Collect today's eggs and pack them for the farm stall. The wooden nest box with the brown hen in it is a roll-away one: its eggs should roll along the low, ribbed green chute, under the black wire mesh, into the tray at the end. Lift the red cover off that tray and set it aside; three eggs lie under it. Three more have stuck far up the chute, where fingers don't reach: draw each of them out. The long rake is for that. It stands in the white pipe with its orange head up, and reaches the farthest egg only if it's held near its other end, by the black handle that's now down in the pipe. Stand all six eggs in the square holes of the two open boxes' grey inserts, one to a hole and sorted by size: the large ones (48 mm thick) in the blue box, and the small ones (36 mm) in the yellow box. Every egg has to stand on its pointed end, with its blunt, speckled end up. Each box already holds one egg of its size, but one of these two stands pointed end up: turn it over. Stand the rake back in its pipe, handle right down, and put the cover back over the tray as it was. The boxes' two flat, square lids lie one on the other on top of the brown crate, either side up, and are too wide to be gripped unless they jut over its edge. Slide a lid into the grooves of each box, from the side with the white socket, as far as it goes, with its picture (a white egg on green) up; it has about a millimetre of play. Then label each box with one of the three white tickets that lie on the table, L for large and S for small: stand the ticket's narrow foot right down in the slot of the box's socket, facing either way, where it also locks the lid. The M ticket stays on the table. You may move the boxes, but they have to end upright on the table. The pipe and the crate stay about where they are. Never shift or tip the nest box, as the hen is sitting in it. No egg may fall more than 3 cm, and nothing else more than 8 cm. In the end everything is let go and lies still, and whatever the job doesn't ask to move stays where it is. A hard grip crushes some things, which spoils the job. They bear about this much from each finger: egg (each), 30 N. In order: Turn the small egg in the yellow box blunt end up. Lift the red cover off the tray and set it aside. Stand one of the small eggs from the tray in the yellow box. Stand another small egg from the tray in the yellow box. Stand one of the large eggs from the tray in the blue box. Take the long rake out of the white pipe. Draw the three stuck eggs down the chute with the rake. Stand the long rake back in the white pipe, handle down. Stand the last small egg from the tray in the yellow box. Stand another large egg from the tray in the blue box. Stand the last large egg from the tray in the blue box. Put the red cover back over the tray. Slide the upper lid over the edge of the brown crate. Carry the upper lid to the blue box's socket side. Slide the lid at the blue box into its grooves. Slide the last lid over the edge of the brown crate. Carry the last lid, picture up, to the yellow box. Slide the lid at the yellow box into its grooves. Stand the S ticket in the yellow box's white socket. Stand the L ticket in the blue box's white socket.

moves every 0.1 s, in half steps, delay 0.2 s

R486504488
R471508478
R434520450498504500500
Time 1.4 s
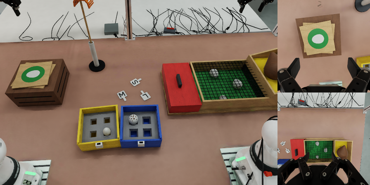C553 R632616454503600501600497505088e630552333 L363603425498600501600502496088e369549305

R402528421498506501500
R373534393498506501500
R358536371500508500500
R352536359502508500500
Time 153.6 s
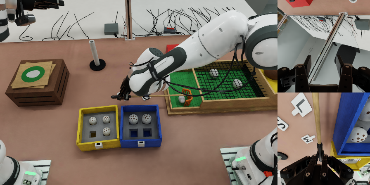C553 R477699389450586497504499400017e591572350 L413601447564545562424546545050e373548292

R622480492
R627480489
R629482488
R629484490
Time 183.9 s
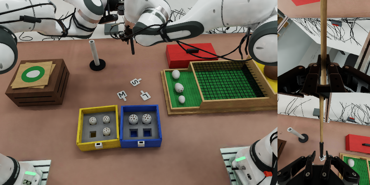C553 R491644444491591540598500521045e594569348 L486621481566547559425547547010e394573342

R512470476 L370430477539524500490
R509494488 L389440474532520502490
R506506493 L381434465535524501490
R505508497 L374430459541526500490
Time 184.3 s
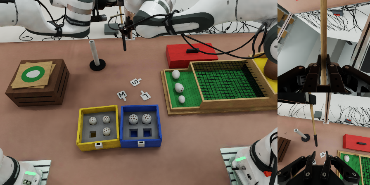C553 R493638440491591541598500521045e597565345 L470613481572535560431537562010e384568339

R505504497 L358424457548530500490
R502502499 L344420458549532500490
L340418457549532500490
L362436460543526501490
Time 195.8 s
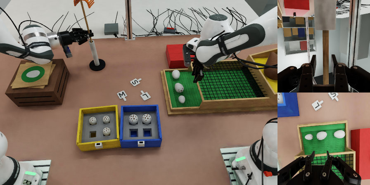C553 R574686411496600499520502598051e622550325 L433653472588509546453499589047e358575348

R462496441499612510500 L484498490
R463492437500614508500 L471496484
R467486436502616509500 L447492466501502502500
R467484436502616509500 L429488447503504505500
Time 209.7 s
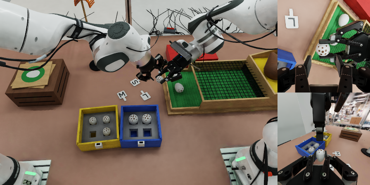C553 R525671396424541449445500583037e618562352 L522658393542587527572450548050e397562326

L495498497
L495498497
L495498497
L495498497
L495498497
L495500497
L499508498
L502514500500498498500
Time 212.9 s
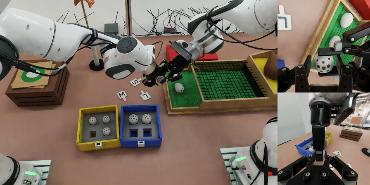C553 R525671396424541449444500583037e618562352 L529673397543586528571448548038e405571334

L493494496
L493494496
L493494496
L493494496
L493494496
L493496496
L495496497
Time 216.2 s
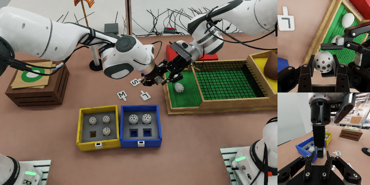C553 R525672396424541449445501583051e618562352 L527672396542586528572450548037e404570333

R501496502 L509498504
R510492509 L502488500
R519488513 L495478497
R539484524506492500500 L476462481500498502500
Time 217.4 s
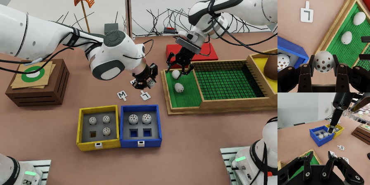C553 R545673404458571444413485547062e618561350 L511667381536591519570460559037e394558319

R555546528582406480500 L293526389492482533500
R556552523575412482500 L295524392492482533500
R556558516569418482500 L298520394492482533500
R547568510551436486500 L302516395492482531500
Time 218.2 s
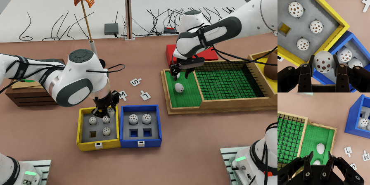C553 R559690412504599488404500470062e615556340 L464677347509600502565493575037e382549280

R496528509501492502500 L387500448498490514500
R492522508501494502500 L423496470502494509500
R490518508501494502500 L447492482503496505500
R488518505501494502500 L463492491
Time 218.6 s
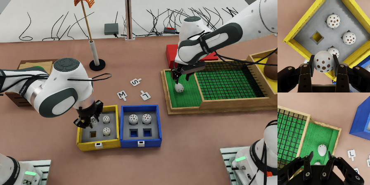C553 R561692412505599489406501467062e616556341 L449679338501600499562501578037e377551268

R488518505501494502500 L469492492
R491516504 L469492492
R495512503 L469492492
R497506503 L473492493
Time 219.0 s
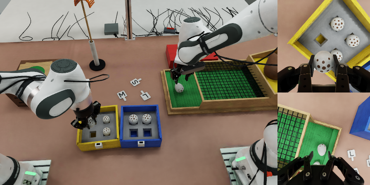C553 R559694412504599490406501466062e616557342 L448679338500600498562501579037e375551266

L482490497
R499496504 L490490499
R499496504 L496492501
R500496502 L500496502
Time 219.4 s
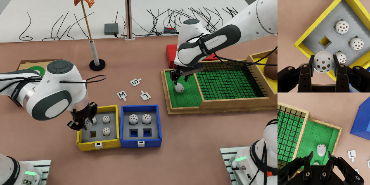C553 R559695412504599490406500465062e615557343 L444678337500600500561500579037e373552262

hold
L504504501
L504504501
L504504501
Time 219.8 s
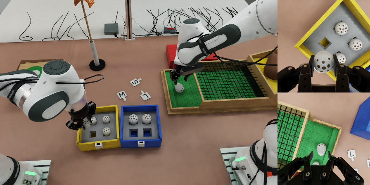C553 R559695413504599490406500465062e615557343 L444678337500600500561500579037e373552262

L504504501
L504504501
L504504501
L504504501
R500506498 L504516501
R501512496 L506530501
R501526494500504500500 L506556501
R503542495 L507580504
R504554493 L505594503
R503564495e507522543 L503598503
R505560495e511522544 L505580503
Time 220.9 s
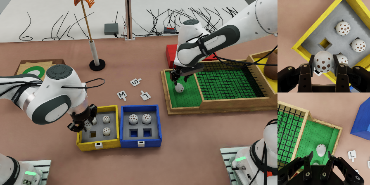C553 R559698412504599489407500464062e616559346 L444687337500600500562500579037e377551269

R501554494502506500500 L505562503
R500542494501506502500 L505536505
R498532493501506502500 L504518507
R496522493 L504508509
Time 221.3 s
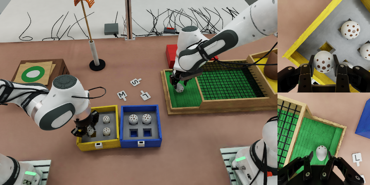C553 R560706412504599489407500464062e616561350 L444696336501600497562502579037e382549278

R496516493e516508517 L506504510506500501500
R496510493e519506515 L506508510506500501500
R496508493 L504514509506498501500
R500510494 L504520509
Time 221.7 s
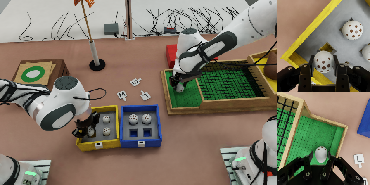C553 R560707412504599489407500464062e617562352 L444697336501600497562501579037e383549280

R500510494 L502526507
R498510491 L503528505
R496508491e515506512 L501528504
R498506493502502500486e519506513 L501524502
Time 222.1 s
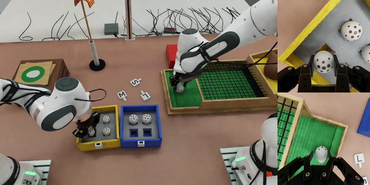C553 R560707412504599489406500466062e619563354 L445699337501600498562501579037e384549283

R500504498500502500486 L501518502
R501502502500502500487 L501512502
L503508505
L503506505
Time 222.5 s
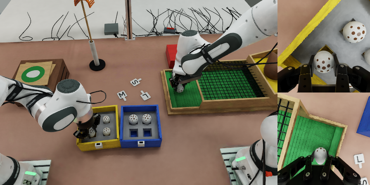C553 R560708411503599490406500467049e621563355 L445701337501600497561502579037e385549286

L503504505
R500488502 L501504502
R500474502 L500504502
R500450500 L500504502502500500507
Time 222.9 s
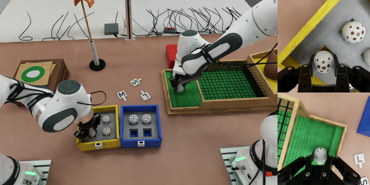C553 R559708411504599490406500467049e622563355 L445701337500600499561500579037e385549287

R502428500e519472459 L498502501500500500507
R504418501e518468453 L500500500500500500507
R508416500
R511436499
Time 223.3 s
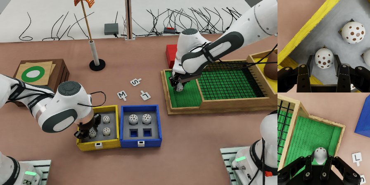C553 R558703411502599490406499467049e623562354 L445702337500600500561500579044e385549287

R510456494
R508468492 L500496500
R507476489 L500494500
R506478493 L500482500
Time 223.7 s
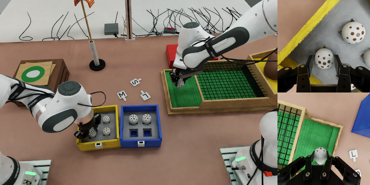C553 R559698412503600491405500468049e624560350 L445702337500600500561500579044e385549287

R505484497e512494493 L500470500
R502490499e516498500 L500442500
L500414500
R505504503 L502388500
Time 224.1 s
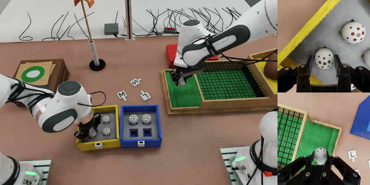C553 R559695411504599490406500467049e624559348 L445701337500600499560501580044e384549285

R505508503 L504372499504504499500
R501508502 L503384497505504497500
R498508501e520510518 L504404493505504497500
R494506500e518510517 L503436488501504496500
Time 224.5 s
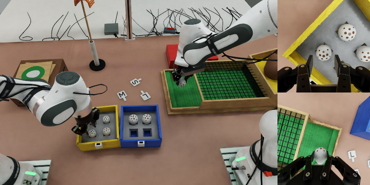C553 R560695411505599490406501466049e626559348 L444687339498600500560502580044e380550273

R492506500 L506460485499504496500
R491506502 L508476484497504495500e486510465
R493506502 L508482484495504495500
R493502504 L508482485495504495500
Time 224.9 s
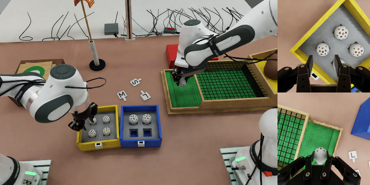C553 R560695410505599490406501467049e627559349 L444683339498600502560500580044e377551266

R492498506 L505482487497504495500
R494496507 L504482491
R497496505 L503484495
R499498504 L503488497
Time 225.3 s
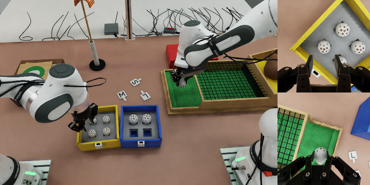C553 R560696411504599490406500467049e628560350 L445682338499600499561501579044e376551265

L503494497
hold
L500504498
L499506498
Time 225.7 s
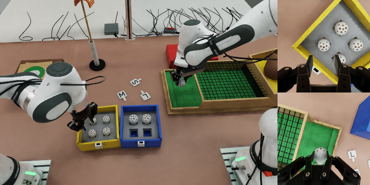C553 R559695411504599490406500467049e628560351 L445680337500600500561499579044e375552262

L498506500
L498506500
L498506500
L498506500
L498506500
L500504500
L502504500
hold
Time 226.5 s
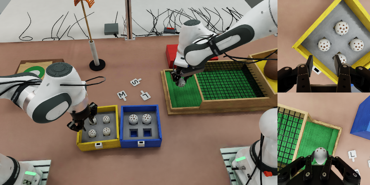C553 R559695411504599490406500467049e628560351 L444680337500600500561500579044e375552262

hold
R493496496493506502500 L518498511500502498519
R487490493488512505500 L533494523503504495519
R469478484473530510500 L571484551509508490518
R453468474459544516500 L607474575512512486507
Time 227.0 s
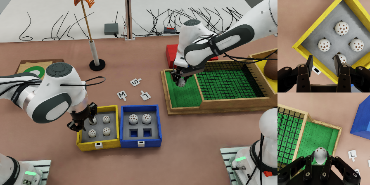C553 R560695411504599489405500469049e628560351 L445680338501600501561499579055e376552263

R434458469445558521500e539540557 L640466600515518483500
R422452468438566525500e545548565 L660462617515520481500
R414450466433570528500 L674462627516520479500
R412448465430572530500 L679462631514518479500
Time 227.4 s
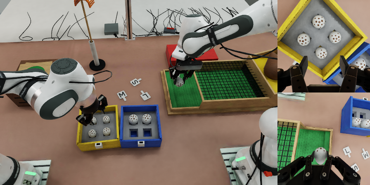C553 R554690407492595469401490496049e632563356 L461674349510599511567485573062e380551272

R410448465429574529500 L684462630512516476500
R410444463429574527500 L685460630513516474500
R411442461429572527500 L687458631513516472500
R413440461431572528500 L687458631513516472500
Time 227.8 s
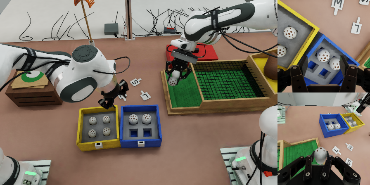C553 R540682402460575447411483543049e640570363 L488667369523595522573469561062e387551297

R421444463436568525500 L674460625511516472500
R429452463441566522500 L664464618510514476500
R446466468453552515500 L631474593509510482500
R460478471464540511500 L603478574510506486500
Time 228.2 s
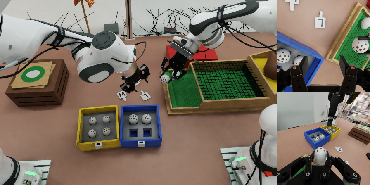C553 R530674399435552444431491572049e646574366 L509662384535590525573457552062e391556316

R475490477478526507500 L566484550506502491500
R484496483487516503500 L539486535506500493500
R489498487494510500500 L520486526505498497500
R490500491496508501500 L511486523505498497500
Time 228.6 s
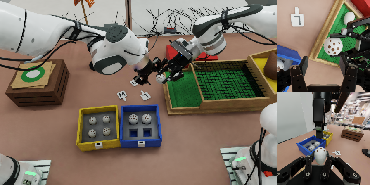C553 R526671397426542448442499581049e650575366 L520661390541588525573452549062e395562326

R492500492496508501500 L509488521
R494500490496508501500 L507488520
R496502491 L508492517
R500502492 L507496512
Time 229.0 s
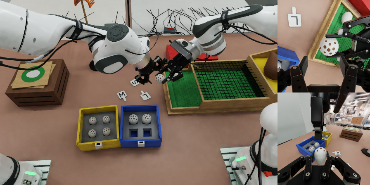C553 R525671396424541449444500583049e650575366 L521659392542587527573451548062e396562327

R501502496 L505500505
L503504503
hold
hold
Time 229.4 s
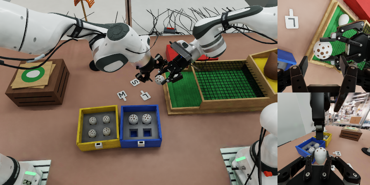C553 R525671396424540449445501584049e650575366 L522659393542587527572450548062e396563328

hold
hold
hold
hold
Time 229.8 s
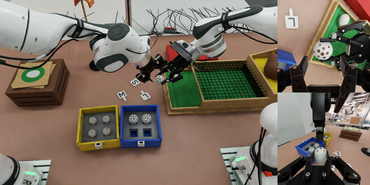C553 R525671396424540449445501584049e650575366 L522659393542587527572450548062e396563328

hold
hold
hold
hold
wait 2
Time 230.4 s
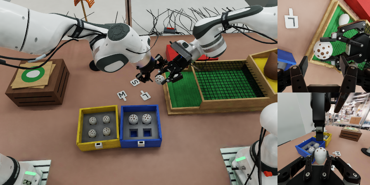C553 R525671396424540450445500584049e650575366 L522659393542587527572450548062e396563328

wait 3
L500504500
L503510503502500499500
L511526507505500495500
L516542510506500493500
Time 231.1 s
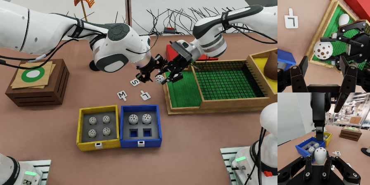C553 R525671396424541450445500584049e650575365 L522659393542586528572450548062e396563328

L522560512502500492500
L526570511
L526566513
L529554516
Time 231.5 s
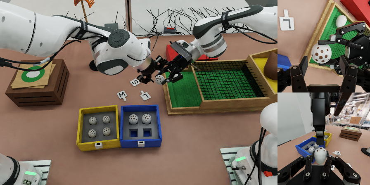C553 R525671396424541450445500584049e650575365 L524664395545584531570446547062e399565330

L529538518
L525528517
L519520513
L515514512
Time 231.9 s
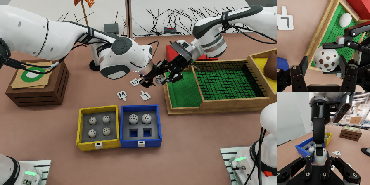C553 R525671396424541450445500584049e650575366 L527671396545584530570446547062e402569333

L510510509
L508508508
L507508506
L507508506
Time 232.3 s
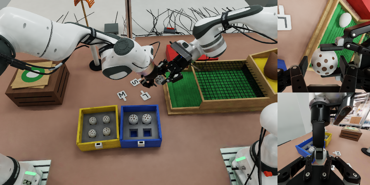C553 R525671396424541450445500584049e650575366 L528672397545584530570446547062e403571334

L507508506
L507508504
L505506503
L503504503
hold
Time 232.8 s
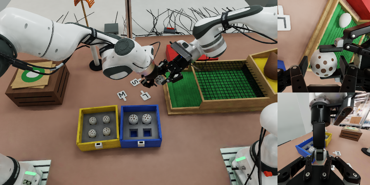C553 R525671396424541450445500583049e650575366 L528673397545584530570446547062e404571334

hold
L498496500502500500486
L499498498502500500486
L499498498502500500486
